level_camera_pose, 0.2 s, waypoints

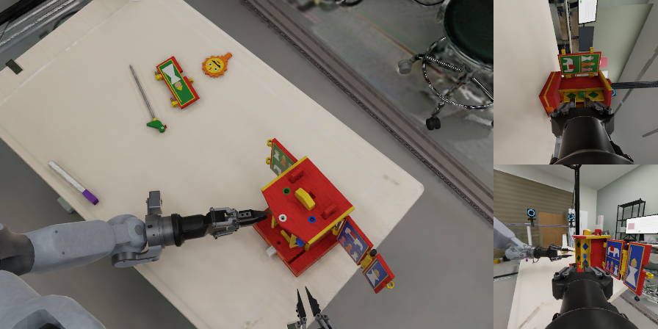R 111 1212 281, -24 9 97, 97 0 24, 16. L 33 1227 448, 99 1 17, 1 -100 0, 23. Camera 1335, 0 91 42, 100 0 0
R528803320476509597597500524016 L508807362599501517501400500023

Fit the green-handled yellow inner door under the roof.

R528803320476509597597500524015 L505807364598506520506400504023
